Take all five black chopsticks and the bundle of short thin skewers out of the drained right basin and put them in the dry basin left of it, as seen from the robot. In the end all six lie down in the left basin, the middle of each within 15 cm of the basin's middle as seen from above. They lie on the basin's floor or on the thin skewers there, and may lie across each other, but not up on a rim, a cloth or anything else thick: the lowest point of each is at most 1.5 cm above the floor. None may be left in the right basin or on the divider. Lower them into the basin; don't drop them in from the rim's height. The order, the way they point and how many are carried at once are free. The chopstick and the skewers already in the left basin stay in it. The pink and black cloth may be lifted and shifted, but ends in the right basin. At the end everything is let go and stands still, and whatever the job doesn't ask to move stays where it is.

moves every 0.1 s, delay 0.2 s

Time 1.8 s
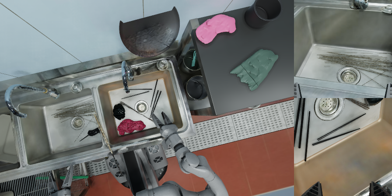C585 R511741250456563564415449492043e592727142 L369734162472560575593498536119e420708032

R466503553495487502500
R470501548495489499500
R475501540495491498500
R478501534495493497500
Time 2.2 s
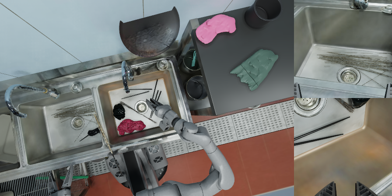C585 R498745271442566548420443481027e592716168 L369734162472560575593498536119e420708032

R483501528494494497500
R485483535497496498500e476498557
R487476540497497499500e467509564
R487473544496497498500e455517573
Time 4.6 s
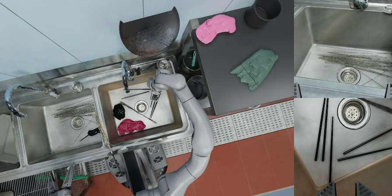C585 R511756287498600504403497524027e559676218 L369734162472560575593498536119e420708032

R502572496
R503573499499500500500e498523505
R502560499e499517503
R501546499
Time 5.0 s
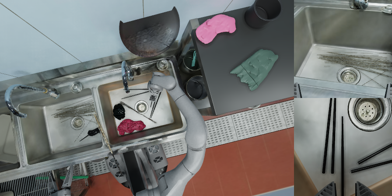C585 R511782287500600502403500525027e557682220 L369734162472560575593498536119e420708032

R500533498
R502527497
R502515498
R502507499
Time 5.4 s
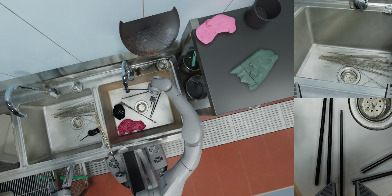C585 R511795286500600502403499525027e556686221 L369734162472560575593498536119e420708032

R501503500
R501502500
R501502500
R501502501
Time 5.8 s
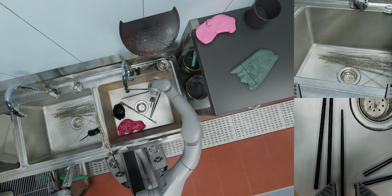C585 R511797286500600501403500525027e556688222 L369734162472560575593498536119e420708032

R502502501
R501501500
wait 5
R502510500
R502518500
R502527499
R502532499
R501528498
R501521498
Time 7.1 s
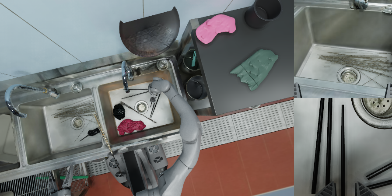C585 R512806287500600502403500525027e555691222 L369734162472560575593498536119e420708032

R500513499
R500508499e501509499
R499505500e502508499
R502505498
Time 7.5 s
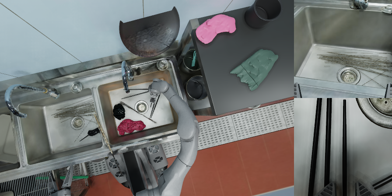C585 R511811287500600502403500525027e554694223 L369734162472560575593498536119e420708032

R502503499500500500479
R501501500500500500479
R499501500500500500493
hold
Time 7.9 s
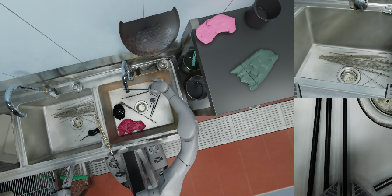C585 R513813286501600502403500525006e554696223 L369734162472560575593498536119e420708032

R499498500
R499496500
R497484498500500501490
R495474498501499502494
R487456494502498505494
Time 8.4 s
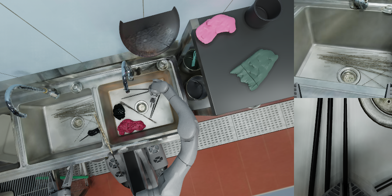C585 R513811285501600501403501525006e556694222 L369734162472560575593498536119e420708032

R482444489502497507494
R478445488503497508494e524487484
R478453486502497507494e521493485
R483468488501498506494
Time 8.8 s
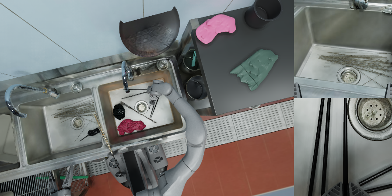C585 R506793281493600504402493520006e562689218 L369734162472560575593498536119e420708032

R485477491501499505494
R491487496
R496493500
R498496501
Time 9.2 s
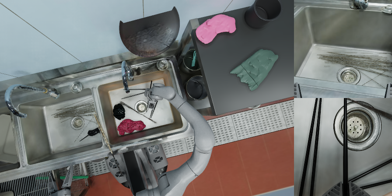C585 R501784277488599505402487518006e567687214 L369734162472560575593498536119e420708032

R498497500
R498497500
R498497501
R498497501
R498497500
R498497501
R498497501
R498497501
R498497500
R498497500
R489491494500498502494
R480485488500497504494
R466474477500495508494
R456467469501494510494
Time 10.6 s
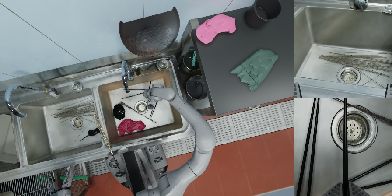C585 R498781274486599504402485516006e568686213 L369734162472560575593498536119e420708032

R450461465501493511494
R448458463501493512494
R448455464500494512494
R448454465500494511494
